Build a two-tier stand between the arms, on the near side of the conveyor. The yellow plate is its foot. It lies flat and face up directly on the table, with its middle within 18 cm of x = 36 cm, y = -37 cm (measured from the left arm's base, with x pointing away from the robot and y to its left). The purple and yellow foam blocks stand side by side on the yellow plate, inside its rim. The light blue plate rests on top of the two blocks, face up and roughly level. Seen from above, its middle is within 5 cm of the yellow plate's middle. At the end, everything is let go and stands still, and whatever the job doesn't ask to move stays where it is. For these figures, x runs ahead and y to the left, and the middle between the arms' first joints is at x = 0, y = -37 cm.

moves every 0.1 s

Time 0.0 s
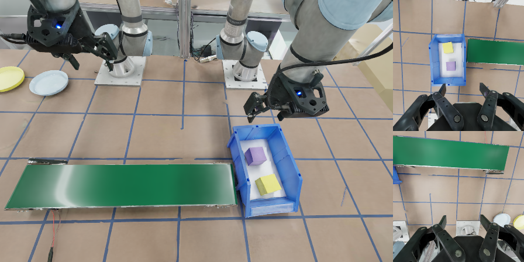C560 R431585347495599511400495492088 L554600318501600498401501489088

R485505505500500499460 L502505500500507500500
R471511510500500498460 L505511499500514500500
R448519519499500496460 L510520498500526500500
R431525525499501495490 L514528497500536500500
R417531530498501494460 L517536496501546500500
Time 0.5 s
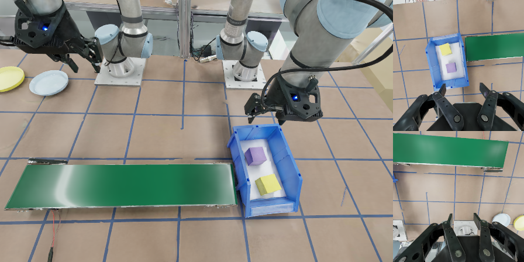C560 R420589351497599511400498492054 L556604318500600498400501507088

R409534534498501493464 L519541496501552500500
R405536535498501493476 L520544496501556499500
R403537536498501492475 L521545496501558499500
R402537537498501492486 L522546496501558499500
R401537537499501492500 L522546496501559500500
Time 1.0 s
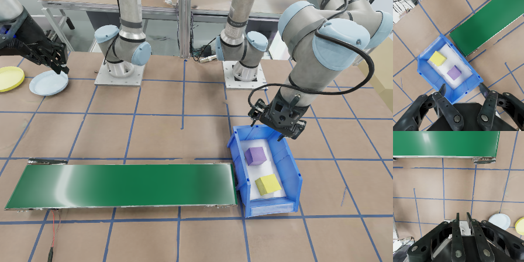C560 R391600360505599509400506494024 L562616316500600499420501561088

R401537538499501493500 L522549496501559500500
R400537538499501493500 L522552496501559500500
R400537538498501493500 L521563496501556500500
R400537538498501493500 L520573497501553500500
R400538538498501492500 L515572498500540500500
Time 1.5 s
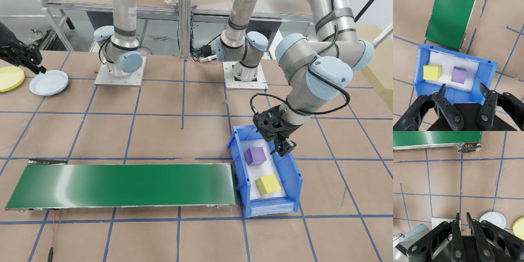C560 R361611371513599508401513495024 L568634315500600500468500595088

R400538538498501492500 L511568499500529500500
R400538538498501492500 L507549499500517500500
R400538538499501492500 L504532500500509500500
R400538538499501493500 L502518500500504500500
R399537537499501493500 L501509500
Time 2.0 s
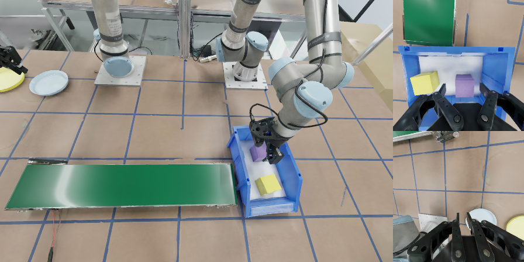C560 R331623382521598507402521496024 L570647315500600500487500599088

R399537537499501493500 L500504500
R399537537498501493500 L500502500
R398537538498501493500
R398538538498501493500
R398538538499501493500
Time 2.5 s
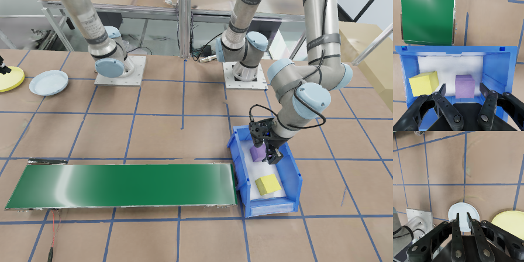C560 R301634392529596505404529496024 L570648315500600500487500599088

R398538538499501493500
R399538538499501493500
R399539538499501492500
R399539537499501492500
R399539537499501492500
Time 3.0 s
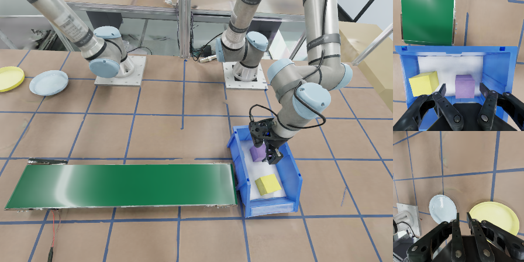C560 R270645403536593504407536497024 L570648315500600500487500599088

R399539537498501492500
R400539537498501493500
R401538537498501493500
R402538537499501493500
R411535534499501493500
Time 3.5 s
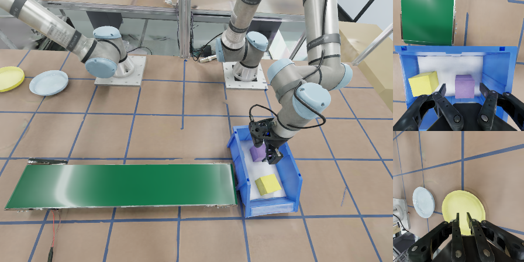C560 R240656413543590502410543497024 L570648315500600500487500599088

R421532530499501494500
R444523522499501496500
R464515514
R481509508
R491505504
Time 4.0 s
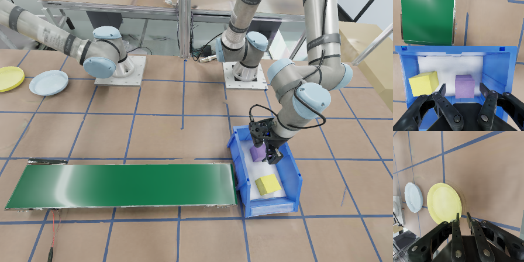C560 R224662419547588501412547498024 L570648315500600500487500599088

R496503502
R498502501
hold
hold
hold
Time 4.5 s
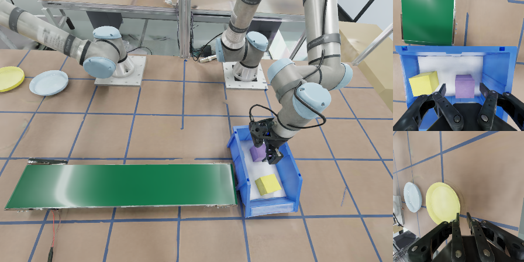C560 R223663420547588501412547498024 L570648315500600500487500599088

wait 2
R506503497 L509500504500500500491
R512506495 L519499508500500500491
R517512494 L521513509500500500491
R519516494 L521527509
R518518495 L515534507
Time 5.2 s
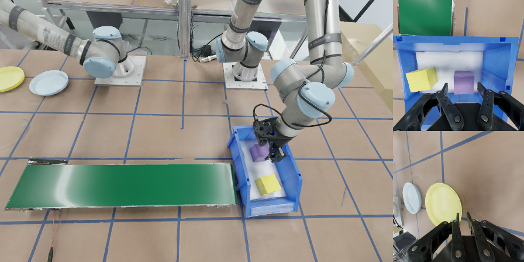C560 R226666419547588500412547498024 L575650317500600500487500599079

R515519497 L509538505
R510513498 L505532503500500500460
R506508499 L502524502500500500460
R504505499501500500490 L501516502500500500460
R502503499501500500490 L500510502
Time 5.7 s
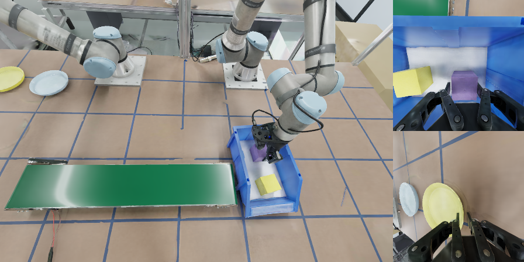C560 R229671418547588500412547498024 L577658317500600499487501599059

R503502499501500500477 L500506501501500500460
R503501500500500500477 L500504501501500500460
R503500500500500500485 L500492501501500500460
R502499500500500500487 L500479501501500500460
R501489500500500501495 L500456501501500500460
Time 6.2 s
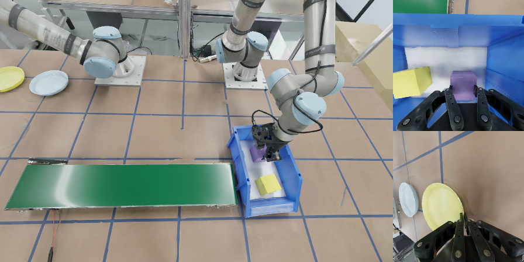C560 R230671418548588501412548498006 L577657318500600500487500599051

R500481500500500501495 L500435500
R500468500500500501495 L500420500
R500457500 L500411500
R499454500 L499418501
R499454500 L499427501
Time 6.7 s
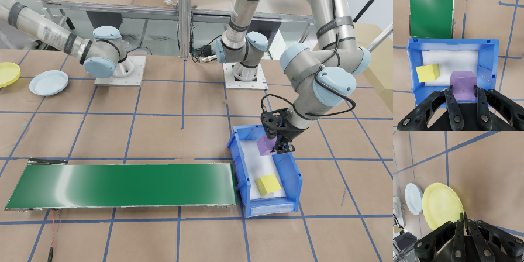C560 R230663418547588501412547498006 L577636317500600501487499599051

R499465500 L499448501
R499476500 L500467501
R499485500 L500481500
R499491500 L500490500
R500495500 L500494500
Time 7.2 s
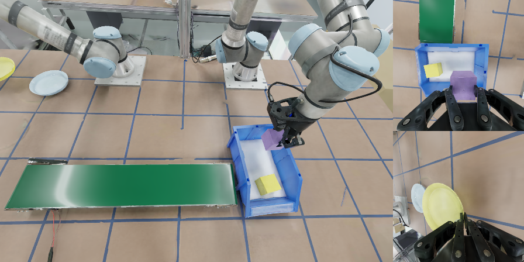C560 R230656418547588501412547498006 L577626318500600501487499599051

R500498500 L500496500
L500497500
hold
R500503500
R500503500
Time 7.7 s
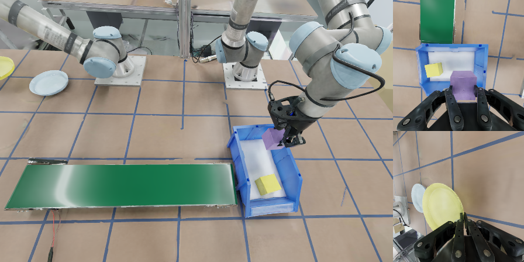C560 R230655418547588501412547498006 L577625318500600501487499599051

R500502500
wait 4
R517502496
R532501492
R557500485
R577497479
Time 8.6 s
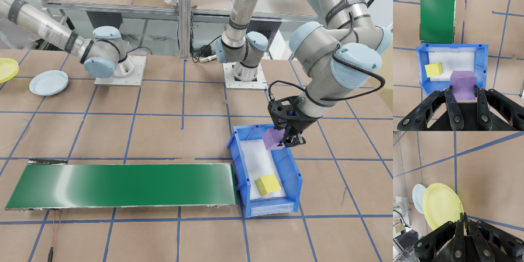C560 R237657417547588501412547498006 L577625317500600500487500599051

R593498475
R603498472
R608498471
R611499470
R612499470500500500495
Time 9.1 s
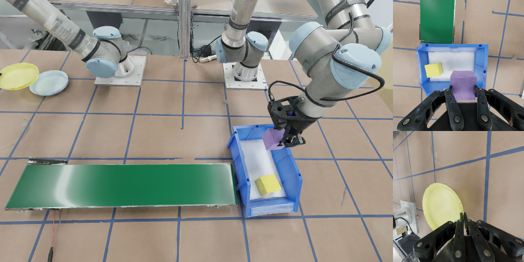C560 R267656409547588501412547498006 L577625317500600501487499599051

R612499470
R612499470
R612499470
R613500471
R613500471
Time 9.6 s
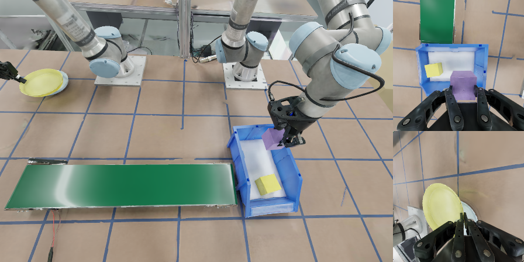C560 R300657400548588501412548498006 L577625317500600501487499599051

R613500471
R612500471
R612500471
R612500471500500500495
R612501471
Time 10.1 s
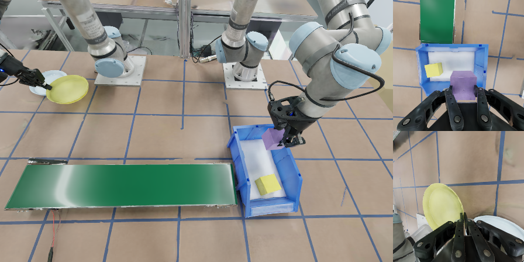C560 R334657391548588501412548498006 L577625317500600501487499599051

R612501471
R612501471
R612501471
R612501471
R612501471
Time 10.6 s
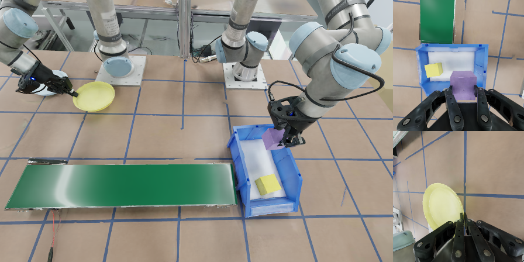C560 R368657382548588501412548498006 L577625318500600501487499599051

R612500472
R613500472499500499495
R613500472
R613500472
R613500472
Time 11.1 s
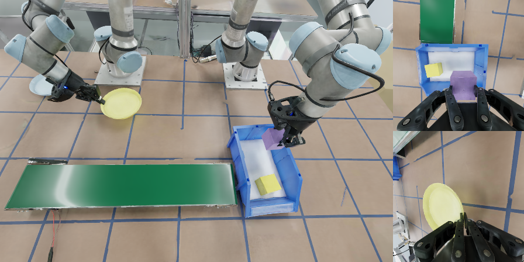C560 R401657374548588501412548498006 L577625318500600501487499599051

R613500472
R613500473
R614500473
R610507474 L488500505
R606513475 L477500509
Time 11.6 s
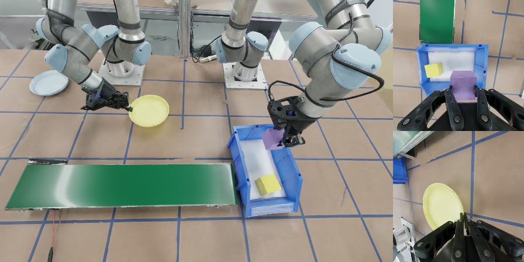C560 R435658365548588501412548498006 L576625318500600501487499599051

R583526480 L454500519
R562538485 L436500526499499500490
R539539491 L418500533
R522538495 L407500538
R512527499 L400501541500498500490
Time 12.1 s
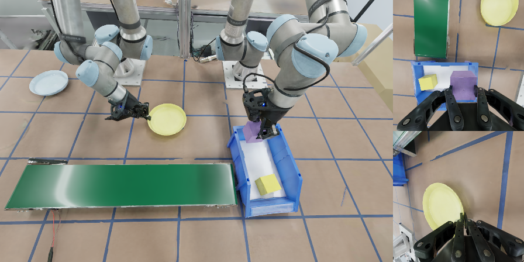C560 R452668361548588501413548498006 L556625325500600500486500599051

R506517500 L396503543
R502508500500500499514 L395507543
R500502500500500500512 L395511544500498500490
R495491500500500500512 L395518543
R490482499500500500512 L396523543500498500490
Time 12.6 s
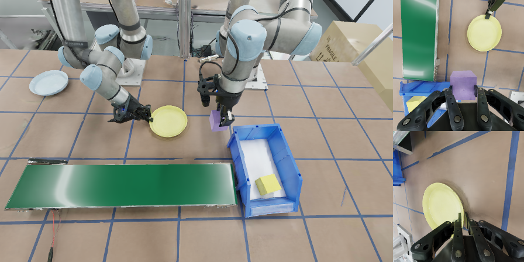C560 R453671361549587501413549498016 L525627337500600500485500599051

R479468501 L396529543500498500490
R469456501 L397531543
R451456509 L397533543500498500490
R435459517 L397534543
R422467525 L399532541499498500490
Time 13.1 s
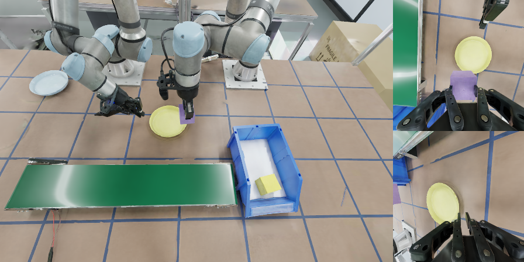C560 R442660363549587501413549498018 L494637350500600501483499599051

R413475531 L402532540500498500490
R409481535 L415528535
R408485538 L427524530
R411487537 L449517521
R414488536 L468511513
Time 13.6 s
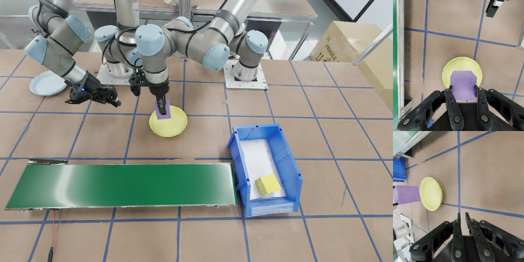C560 R414655372549587501413549498018 L470644359500600501482499598051

R426489531 L482506507
R437490526 L491503503
R457492518 L495501501
R473494512 L497501500
R485496507
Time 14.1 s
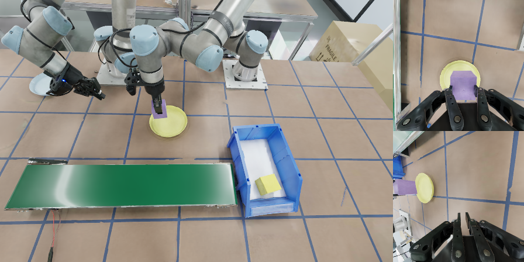C560 R397653379549587501413549498018 L466646361500600501481499598051

R492497503
R496498502
R498498501
hold
hold
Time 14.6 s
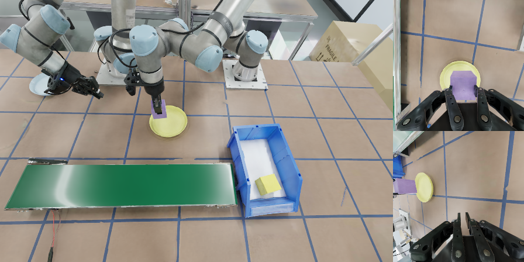C560 R396652380549587501413549498018 L466646360500600501481499598051

hold
hold
R487501504500500500506 L502511498
R473502508500500500506 L503523496
R450504516500500500506 L503541496
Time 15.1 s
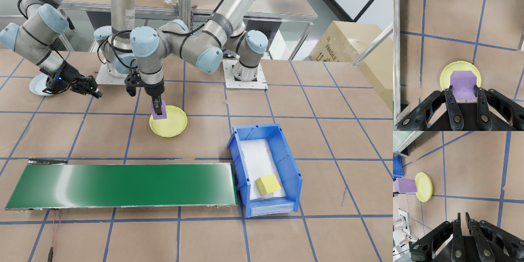C560 R393652381548587501413548498020 L466648360500600500481500598051

R431506523500500500506 L503555498
R415507529 L502554499
R405508533 L502549500
R399508536 L501536500500499500538
R396508537 L501525500500499500538
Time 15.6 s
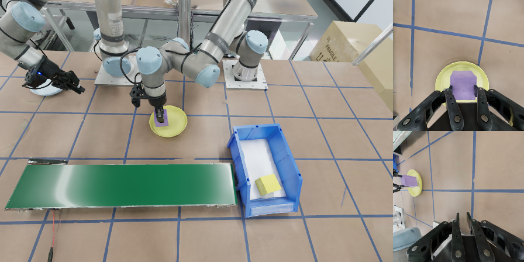C560 R368654388548588501412548498024 L467662359500600500481500598050

R394509538 L501515500500499500538
R393509538 L501509501500499500538
R393509538 L501494501500500500534
R393509538 L501480501500500500518
R393510538500500501500 L504456499
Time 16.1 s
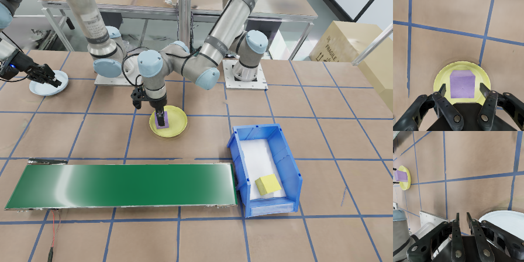C560 R336656399548588501412548498024 L467663360500600500481500598088

R392510538 L506433496
R392510538 L525429482
R392510538 L544431469500499500500
R395510537 L564444456
R397510537 L578455447
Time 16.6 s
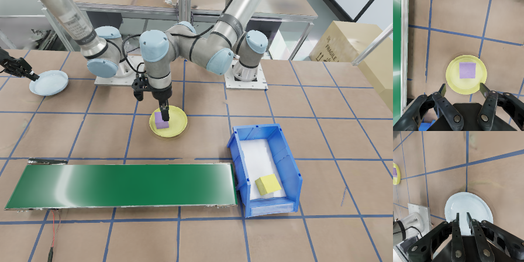C560 R304658410547588501412547498024 L476644353500600500480500598088

R409509532 L587465441500498500500
R421508528 L591471438
R445507520 L593474437
R465505513 L594475437
R481504507 L595477436500498500500
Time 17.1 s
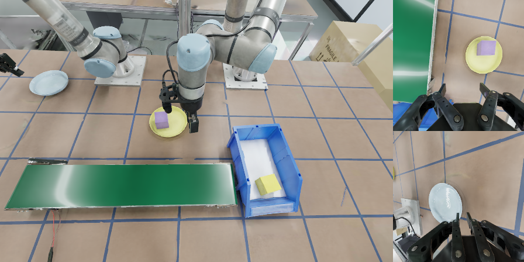C560 R282660417547588501412547498024 L503635335500600501479499598088

R491503504 L595478436
R496503502 L596482436
R499503501 L596486435
R500502500 L597493435500498500500
L597498435
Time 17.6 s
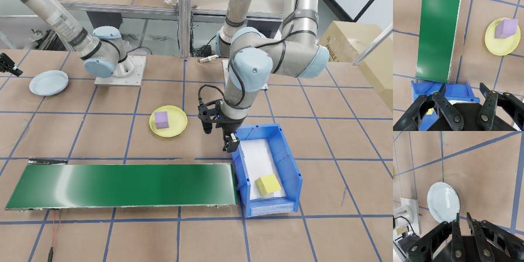C560 R280660418548588501412548498024 L531630315500600500477500597088

L597501435
L597503435500498500500
L597504435
L597506435
L588521441
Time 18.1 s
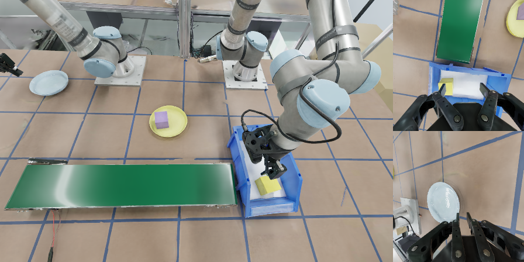C560 R280660418548588501412548498024 L560631296500600500476500597088

L579536447500498500500
L558545462
L539550474
L523539486
L512527493
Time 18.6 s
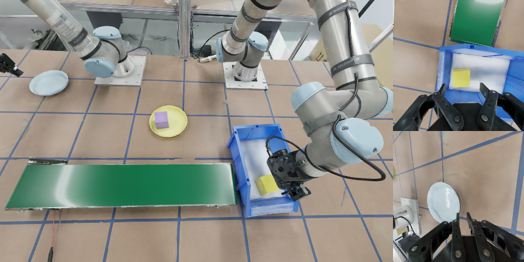C560 R281661418548588501412548498024 L577642285500600500474500597088

L505517498
L502509499
L501505500
L501503500
hold
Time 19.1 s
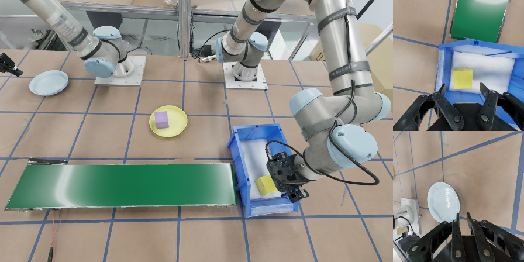C560 R281660417548588501412548498024 L578646284500600500474500597088

hold
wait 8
R506505498 L499506500
R513510495 L498514501
R520519493 L498525501
R526526492 L497535501
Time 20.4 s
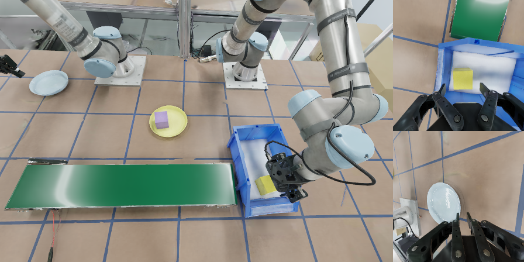C560 R283663417548588501412548498024 L578648284500600500474500597088

R524528493 L497538501
R521528495 L498537501
R514521497 L499529501501499500460
R509514499 L499522501501499500460
R506510499500500500490 L499515501501499500460
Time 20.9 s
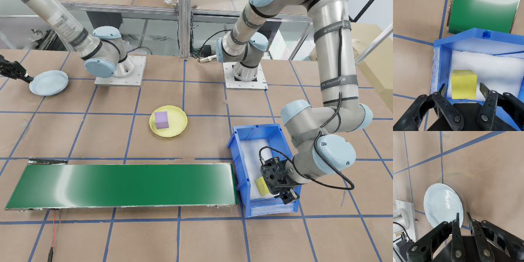C560 R288669415547588501412547498024 L578657284500600500474500596082

R505508500500500500490 L499510501
R505506500500500500477 L499506501500500500460
R505504500500500500477 L499505501500500500460
R505503500500500500485 L499492501500500500460
R503502500500500500487 L499479501500500500460
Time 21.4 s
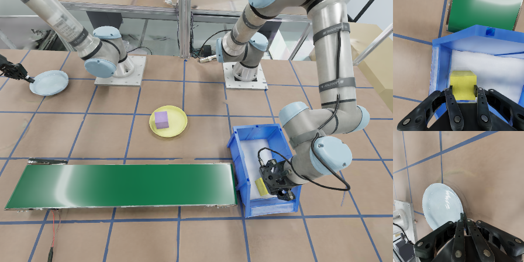C560 R289671416547588501412547498004 L577658285500600500473500596050

R502493500 L500456501500500500460
R502484500 L500434500
R502471500 L500418499
R501459500 L500409499
R500457500 L500416500
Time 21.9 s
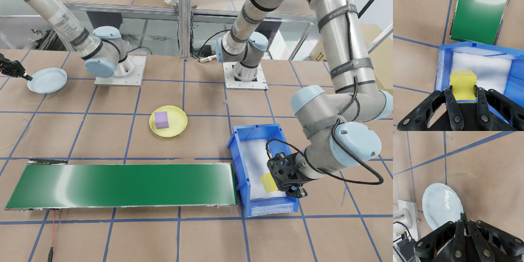C560 R290665415547588501412547498004 L577641285500600501473499596050

R500457500 L500425500
R500468500 L500446500
R500479500 L500464500
R500488500 L500478500
R500494500 L500487500
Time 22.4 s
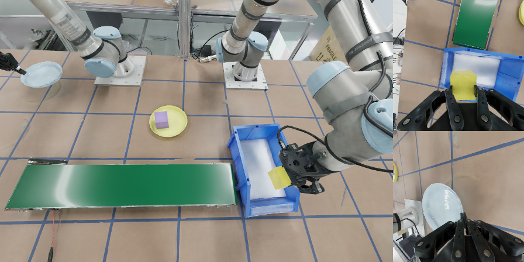C560 R290656415547588501412547498004 L577627285500600501473499596050

R500497500 L500492500
L500495500
L500497500
R500502500
R500502500
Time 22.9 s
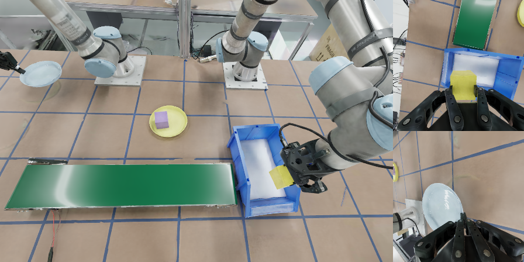C560 R290655415547588501412547498004 L577624285500600500473500596050

R500502500
R500502500
R500502500
R501502500
hold
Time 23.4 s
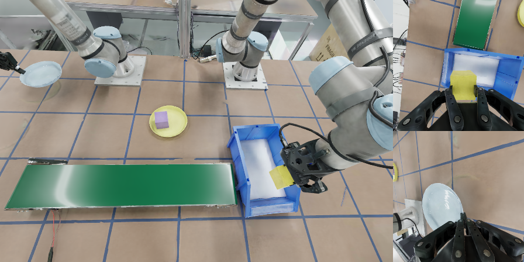C560 R290656415547588501412547498004 L577624284500600500473500596050

hold
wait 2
R512499493 L492501508
R524498485 L483501515
R546496472 L466500529500501500490
R563493460 L452498541
